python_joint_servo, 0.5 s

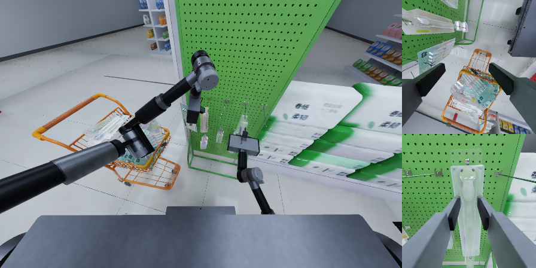R joints 95 -91 -114 -110 -62 45 54, 600 -252 864, 97 -25 0, -25 -97 1, 22. L joints -150 -110 149 -85 -30 130 20, 574 47 971, 27 16 -95, -96 6 -26, 64. Torso joints 416. Base. Camera 145 0 1358, 64 0 -77, 0 -100 0
right.servo_j([1.656, -1.591, -1.990, -1.915, -1.079, 0.780, 0.935])
right.gripper.move(0.022)
left.servo_j([-2.618, -1.928, 2.595, -1.491, -0.522, 2.274, 0.350])
left.gripper.move(0.064)
torso.move(0.416)
base.move(0.000, 0.000, 0.000)

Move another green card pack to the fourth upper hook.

right.servo_j([1.677, -1.588, -1.974, -1.894, -1.062, 0.769, 0.928])
right.gripper.move(0.015)
